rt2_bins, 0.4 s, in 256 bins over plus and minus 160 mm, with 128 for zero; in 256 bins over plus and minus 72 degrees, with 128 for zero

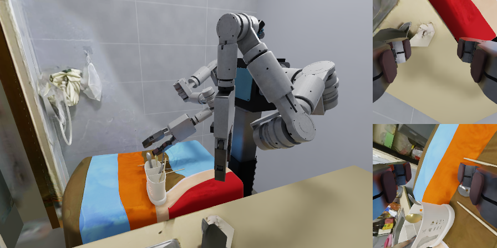R 634 -13 142, 86 -9 -50, -49 -39 -78, 101. L 441 441 259, -7 -4 -100, -66 -75 7, 102. Camera 759 927 631, -32 -88 -34, -94 34 0

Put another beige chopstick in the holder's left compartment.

0 79 131 107 76 107 180 0 128 128 128 128 128 128 2
